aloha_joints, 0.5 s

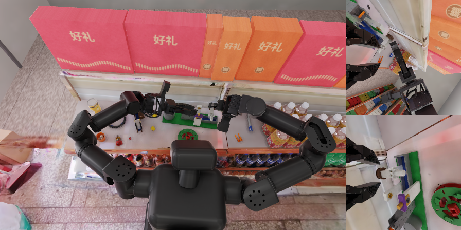R joints -122 -62 112 -121 21 -15 58, 490 -154 139, 53 19 -83, 8 96 27, 46. L joints -78 58 -72 -114 106 35 -16, 427 -29 188, 10 -94 -32, -84 -25 49, 37. Camera -167 46 1088, 53 3 -85, 8 -100 1
[-1.365, 1.013, -1.255, -1.990, 1.845, 0.614, -0.275, 0.36, -2.130, -1.077, 1.962, -2.112, 0.361, -0.264, 1.010, 0.44]

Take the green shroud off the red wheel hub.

[-1.486, 1.008, -1.397, -1.965, 1.375, 0.394, -0.574, 0.37, -2.130, -1.077, 1.962, -2.112, 0.361, -0.264, 1.010, 0.45]
